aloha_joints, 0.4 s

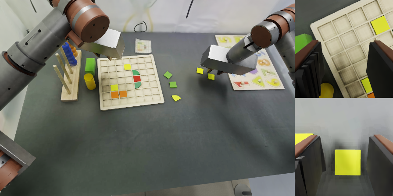R joints -50 90 72 -75 -3 97 45, 587 -172 40, 36 -11 -93, -30 -95 0, 31. L joints -128 -82 128 -92 -19 97 -33, 604 227 110, 35 -12 -93, -34 -94 0, 32. Camera 205 163 564, 46 -12 -88, -8 -99 9
[-2.230, -1.433, 2.230, -1.614, -0.336, 1.698, -0.568, 0.44, -0.878, 1.579, 1.261, -1.309, -0.048, 1.692, 0.781, 0.43]

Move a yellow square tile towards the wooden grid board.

[-2.230, -1.433, 2.230, -1.614, -0.336, 1.698, -0.568, 0.43, -0.897, 1.575, 1.261, -1.300, -0.044, 1.660, 0.775, 0.43]
